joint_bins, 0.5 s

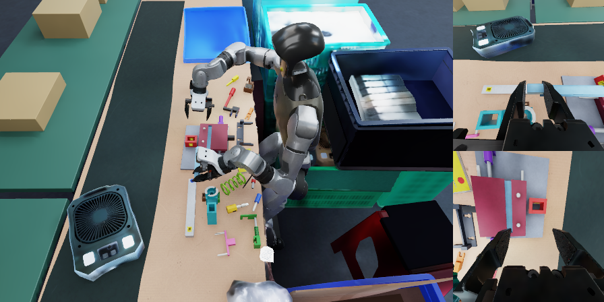R joints -81 -49 61 2 17 52 65, 329 -81 116, 14 29 -95, 99 -5 13, 67. L joints -26 35 15 -29 -75 80 44, 336 190 123, 82 -2 -58, -4 -100 -3, 25. Camera 260 737 948, -3 -61 -79, -100 5 0

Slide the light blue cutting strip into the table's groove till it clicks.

128 128 128 128 128 128 128 213 152 132 105 117 136 98 126 0
